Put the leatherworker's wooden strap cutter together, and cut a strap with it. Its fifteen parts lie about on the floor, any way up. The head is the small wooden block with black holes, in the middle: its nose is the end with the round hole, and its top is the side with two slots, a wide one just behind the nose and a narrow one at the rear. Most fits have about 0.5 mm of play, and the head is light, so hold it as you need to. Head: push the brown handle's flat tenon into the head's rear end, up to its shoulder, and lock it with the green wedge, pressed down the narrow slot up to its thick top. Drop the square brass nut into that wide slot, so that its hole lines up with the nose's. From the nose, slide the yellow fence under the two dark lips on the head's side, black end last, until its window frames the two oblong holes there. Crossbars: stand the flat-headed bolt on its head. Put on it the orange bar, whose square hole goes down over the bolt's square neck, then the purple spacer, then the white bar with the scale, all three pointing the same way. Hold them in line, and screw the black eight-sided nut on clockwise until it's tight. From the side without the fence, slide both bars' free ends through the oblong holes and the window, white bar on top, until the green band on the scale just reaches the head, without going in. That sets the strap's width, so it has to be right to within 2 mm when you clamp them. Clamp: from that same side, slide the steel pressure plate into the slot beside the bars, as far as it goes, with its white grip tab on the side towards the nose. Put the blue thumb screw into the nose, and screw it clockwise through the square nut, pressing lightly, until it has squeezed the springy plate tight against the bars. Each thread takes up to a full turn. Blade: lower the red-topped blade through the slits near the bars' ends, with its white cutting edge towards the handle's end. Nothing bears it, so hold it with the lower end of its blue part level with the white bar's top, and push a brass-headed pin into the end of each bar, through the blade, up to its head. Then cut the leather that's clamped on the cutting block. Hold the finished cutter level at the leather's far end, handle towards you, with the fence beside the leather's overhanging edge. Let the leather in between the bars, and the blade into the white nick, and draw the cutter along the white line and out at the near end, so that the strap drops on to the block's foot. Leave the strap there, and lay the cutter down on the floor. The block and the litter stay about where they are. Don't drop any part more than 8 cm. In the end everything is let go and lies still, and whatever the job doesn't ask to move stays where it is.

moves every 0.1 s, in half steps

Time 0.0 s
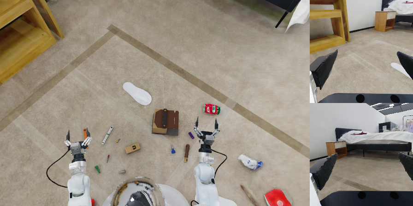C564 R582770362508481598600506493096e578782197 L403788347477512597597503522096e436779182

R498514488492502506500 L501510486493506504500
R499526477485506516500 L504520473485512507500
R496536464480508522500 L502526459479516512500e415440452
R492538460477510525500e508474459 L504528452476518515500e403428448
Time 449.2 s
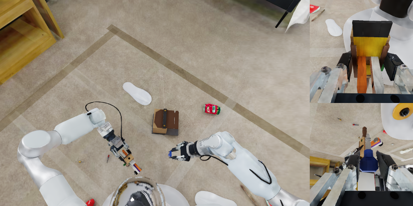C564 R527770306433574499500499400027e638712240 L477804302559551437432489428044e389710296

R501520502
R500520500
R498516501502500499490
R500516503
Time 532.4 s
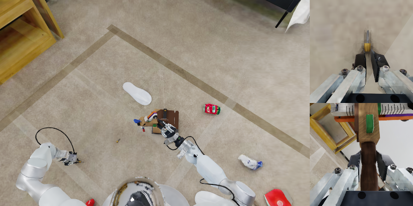C564 R512797364427474563552420528024e611768254 L376889315529596500493502400010e378739274

L501472502
L504444502
L532424513506492492491
L564420517513488484491e452438444
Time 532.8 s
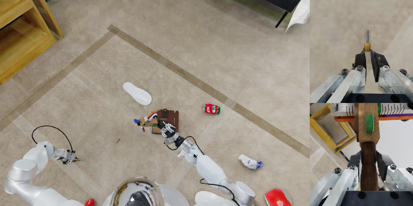C564 R512797364427474563552420528024e611768254 L378878316531595504496505400010e372730270

L579436519514488483491e463458447
L578452523514488483491
L578462523514490483491
L547476512507492489491
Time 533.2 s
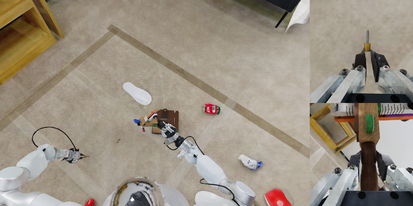C564 R512797364427474563552420528024e611768254 L392869321540590516506514401010e367724261

L547474512507492489491
L557466520512488487491
L565462521514488486491
L546474511508492491491
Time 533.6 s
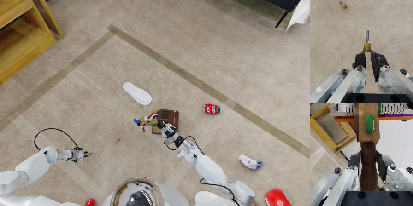C564 R512797364427474563552420528024e611768254 L401864324545586525514521403010e365722258

L547474512508492491491
L555466519512488487491
L567460520513488484491
L546476508507494489491
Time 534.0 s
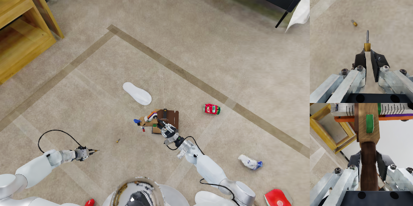C564 R512797364427474563552420528024e611768254 L412857328550579535524527407010e364721254

L546476511507492489491
L554468517511488488491
L568464515511488485491
L548476507507494489491
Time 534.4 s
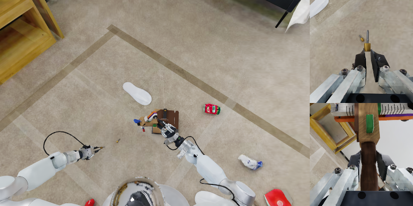C564 R512797364427474563552420528024e611768254 L423852332553572544533531411010e364720253

L546476508508492491491
L551468517512488487491
L568462515513488484491
L546476508508492491491
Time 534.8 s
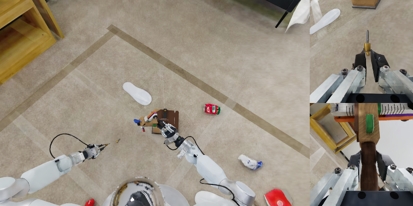C564 R512797364427474563552420528024e611768254 L431846336554565554542535416010e364721252

L552476508507494489491
L555470516510490487491
L570462517513490484491
L549474508508494491491
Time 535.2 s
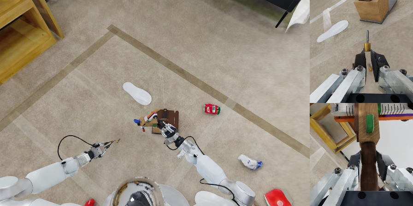C564 R512797364427474563552420528024e611768254 L441840340554556562551537422010e364723253

L549476508508492491491
L555468516511488488491
L573464512510490484491
L549476508507494489491
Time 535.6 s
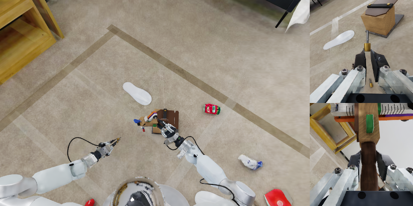C564 R512797364427474563552420528024e611768254 L452834343553547570559538429010e365726256

L547476510508494491491
L553468516512488487491
L571462516513490484491
L548478507507494489491
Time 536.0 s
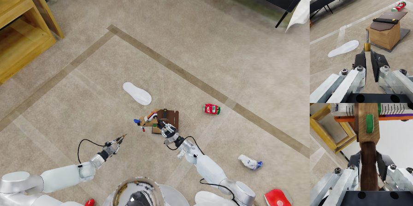C564 R512797364427474563552420528024e611768254 L463827347552536578568538437010e369732260

L546476511508492491491
L553470516511488488491
L573462514513490484491
L546476508507494489491
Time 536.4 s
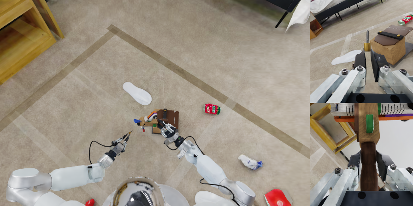C564 R512797364427474563552420528024e611768254 L471822350548527584575537445010e372738264

L549470511507494489491
L558456522511490488491
L565448515508494491491
L546452511
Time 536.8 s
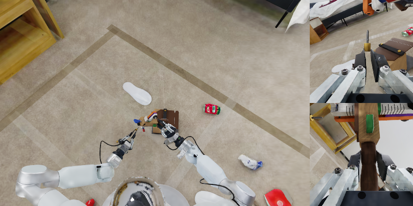C564 R512797364427474563552420528024e611768254 L483813354544520587580535451010e377743269

L522470507
L511484504
hold
hold
L504498499
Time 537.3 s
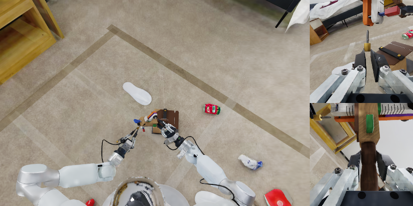C564 R512797364427474563552420528024e611768254 L484811355544519588580535452010e377743270

L506494498
L507492499
L506492500
L503494503
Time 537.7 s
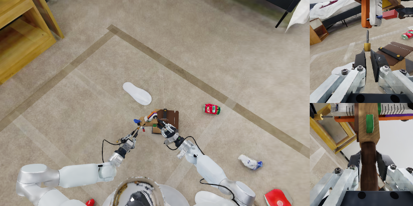C564 R512797364427474563552420528024e611768254 L485810354544519587580535452010e377743270

L503496503
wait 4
L501498502
L501496502
L503494500
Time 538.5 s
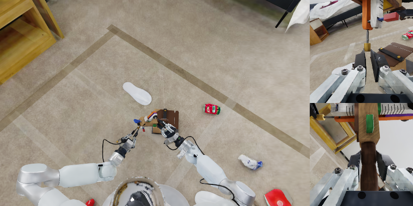C564 R512797364427474563552420528024e611768254 L486809355544519588580535452010e377743270

L504494499
L503496500
L503496500
L504494502
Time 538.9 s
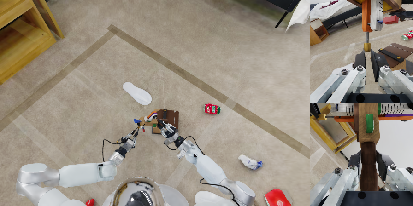C564 R512797364427474563552420528024e611768254 L486808355544519588580535452010e377743270

L506494500
L506494500
L504496499
L503496500
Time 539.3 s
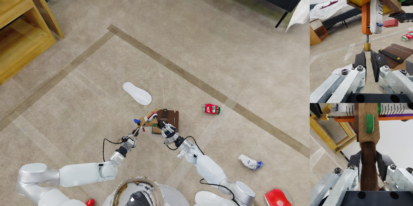C564 R512797364427474563552420528024e611768254 L487808355544519588580535452010e377742271

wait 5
L502498499
L503496500
L503496500
L503496500
L503496500
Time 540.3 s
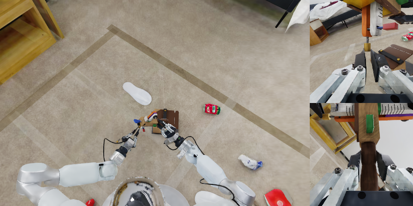C564 R512797364427474563552420528024e611768254 L487807355544519588580535452010e377742271

L503496500
L504496502
L504496502
L503496500
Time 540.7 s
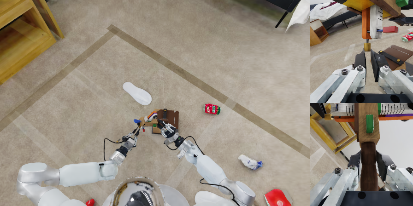C564 R512797364427474563552420528024e611768254 L488806356544519588580535452010e378742271

hold
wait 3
L503496500
L504494499
L506492500
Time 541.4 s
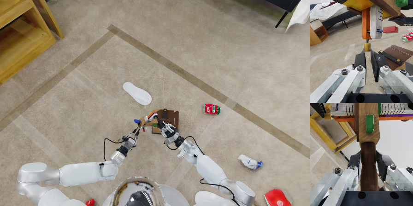C564 R512797364427474563553420528024e611768254 L488806356544519588580535452010e378742271

L506492500
L506490500
L507490502
L507490502
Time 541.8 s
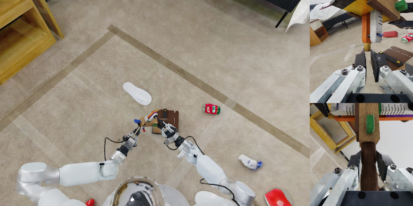C564 R512797364427474563552420528024e611768254 L489804356544519588580535452010e378742271

L504494502
L507492502
L507490502
L507490502
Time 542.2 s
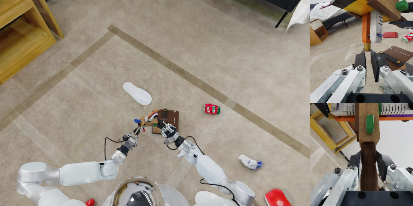C564 R512797364427474563553420528024e611768254 L489804356544520588580535452010e378742272

L508488501
L508490501
L508490501
L508490501
L508490501
L508490501
L508492501
L506492500
R499504498 L506494500
R497504497 L504494499
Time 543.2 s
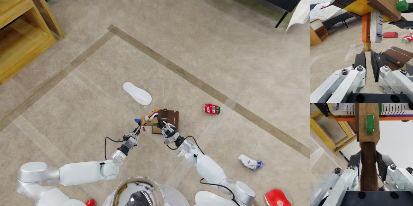C564 R513796364427473563553420527024e611768254 L489803357544520588580535452010e378742272

R497504497 L504496499
R497506497 L504496499
R497506497 L504496499
R497506497 L504496499
R497506497 L504496499
R497506497 L504496499
R497506497 L504496499
R497506497 L504496499
R497506497 L504496499
R497506497 L504496499
R497506497 L503500497
R497506497 L500502497
R497506497 L500504497
R497506497 L497508497
R497508497 L496510495
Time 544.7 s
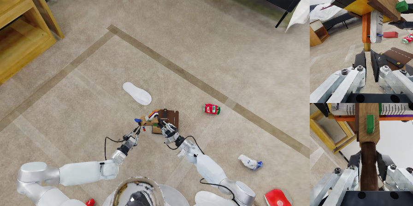C564 R513796364427473563553420527024e611768254 L489803357544519588580535452010e378742272

R497508497 L495512494
R497506497 L496510495
R497504497 L495508497
R499504498 L495508497
R499504498 L496508498
L496506498
